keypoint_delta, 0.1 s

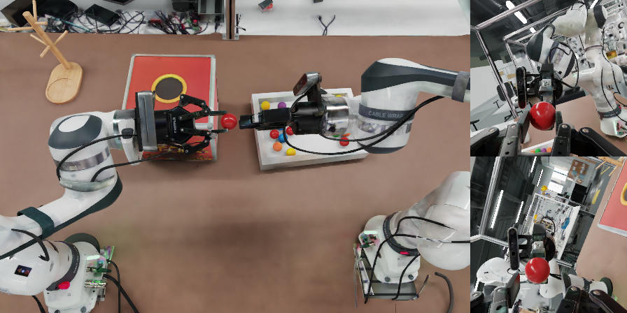R 30 557 315, -100 2 -8, -1 94 35, 53. L -19 552 312, 99 0 11, 10 35 -93, 34. Camera 1027, 2 92 38, 100 -2 0

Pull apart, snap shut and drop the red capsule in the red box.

R481497500502498498498490494 L500500500497488531504512468
